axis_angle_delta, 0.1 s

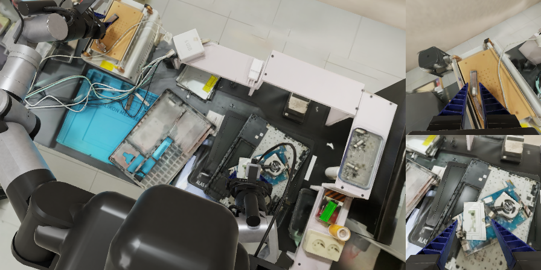R 239 -163 61, 56 13 -82, 23 -97 0, 81. L 555 465 142, 63 -18 -75, -42 -90 -14, 28. Camera 180 -25 1123, 12 5 -99, 35 -94 0

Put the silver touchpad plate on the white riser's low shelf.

right gripper: 8.1
left position: -0.4 0.2 0.4; rotation: 0.76 0.60 -0.25 0.4; gripper: 2.8
